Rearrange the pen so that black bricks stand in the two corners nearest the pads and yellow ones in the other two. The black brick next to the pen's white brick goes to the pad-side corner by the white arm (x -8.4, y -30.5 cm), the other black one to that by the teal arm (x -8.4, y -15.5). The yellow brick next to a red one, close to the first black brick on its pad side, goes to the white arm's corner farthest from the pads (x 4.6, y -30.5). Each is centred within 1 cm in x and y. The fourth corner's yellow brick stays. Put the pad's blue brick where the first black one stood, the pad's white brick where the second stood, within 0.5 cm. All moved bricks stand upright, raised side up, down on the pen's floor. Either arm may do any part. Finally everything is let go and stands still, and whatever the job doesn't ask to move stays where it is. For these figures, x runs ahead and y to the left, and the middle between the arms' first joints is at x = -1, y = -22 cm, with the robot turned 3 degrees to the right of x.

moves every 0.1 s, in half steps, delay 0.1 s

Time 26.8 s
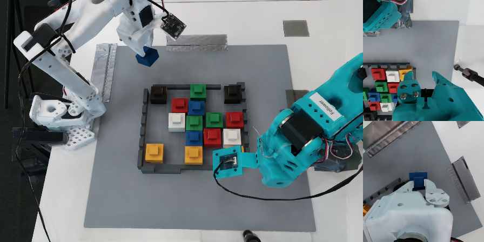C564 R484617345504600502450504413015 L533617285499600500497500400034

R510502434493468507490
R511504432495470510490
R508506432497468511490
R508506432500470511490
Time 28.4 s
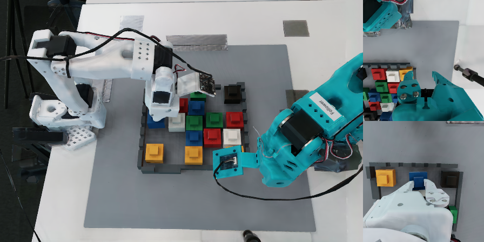C564 R488626317483599499498499400015 L533617285499600500497500400034

R506516495
R504512496
R503504497500500500514
R503500497500500497506
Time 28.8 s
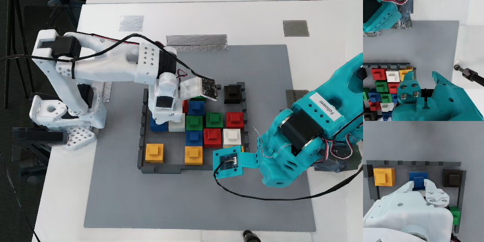C564 R488628317483598499498499400016 L533617285499600500497500400034

hold
hold
hold
hold
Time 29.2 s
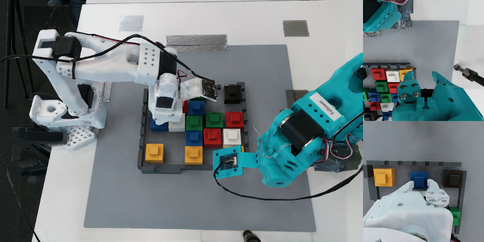C564 R488628317483598500498499400021 L533617285499600500497500400034

hold
hold
hold
hold
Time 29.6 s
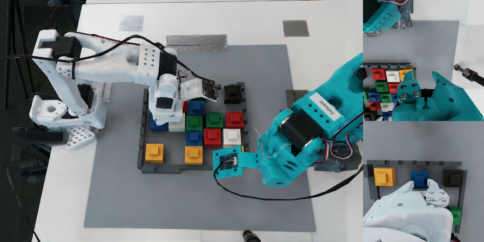C564 R489629317483599500498499400021 L533617285499600500497500400034

R501480499
R502460493
R492456518497500494504
R481462547495500488500
R486476538496498493500
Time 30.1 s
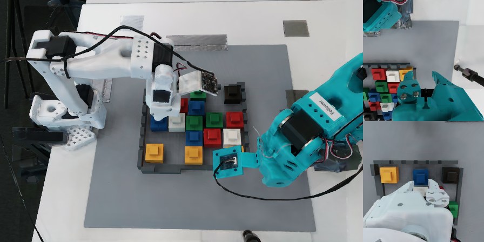C564 R488621320488599498496498400023 L533617285499600500497500400034

R483490540497496494505
R477492557496500490505
R475492564498496489500
R479492560500496489505
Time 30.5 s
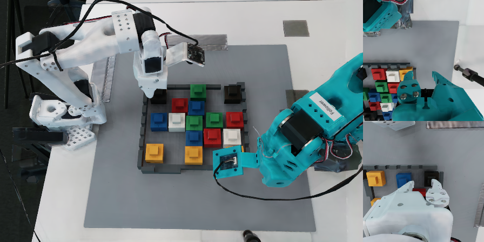C564 R484620329493600496496496400028 L533617285499600500497500400034

R482490555502496490500
R484490548503496492500
R487492539505496493500
R492494529503498494500
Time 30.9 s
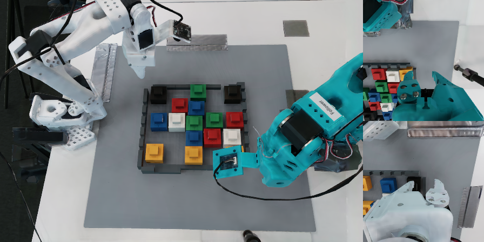C564 R480619338497600496497496400032 L533617285499600500497500400034

R493496525
R492496524503498497500
R494498520
R494500517
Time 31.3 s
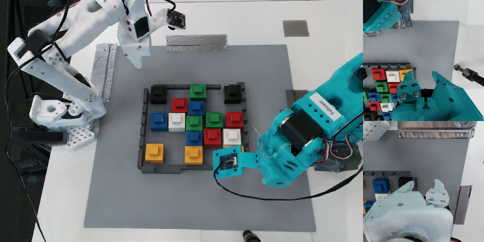C564 R479618342500600499497499400032 L533617285499600500497500400034

R494500517
R492500518501500499500
R495500513
R497500506
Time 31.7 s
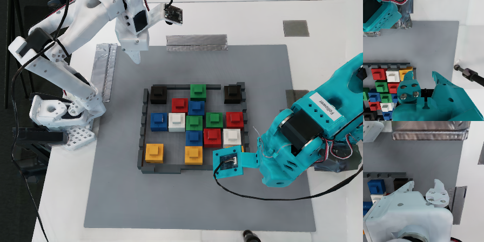C564 R478618345501600499497499400032 L533617285499600500497500400034

R497500500
hold
hold
hold
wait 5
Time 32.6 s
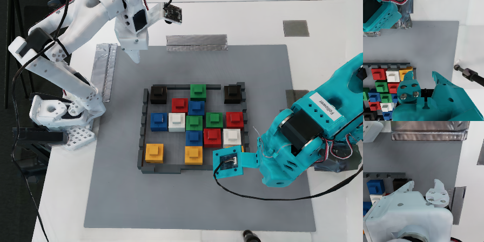C564 R478618345501600499497499400032 L533617285499600500497500400034

hold
hold
hold
hold
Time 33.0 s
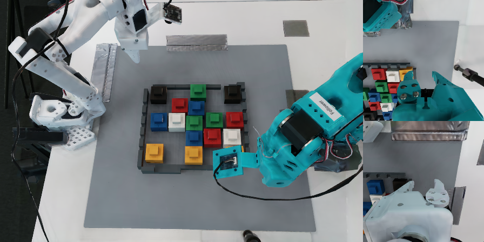C564 R478618345501600499497499400032 L533617285499600500497500400034

hold
hold
hold
hold
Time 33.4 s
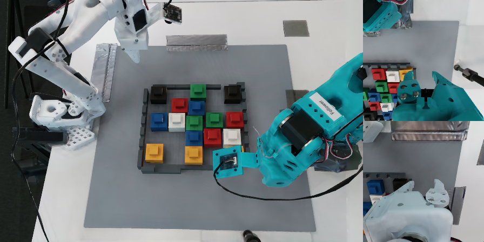C564 R478618345501600499497499400032 L533617285499600500497500400034

done
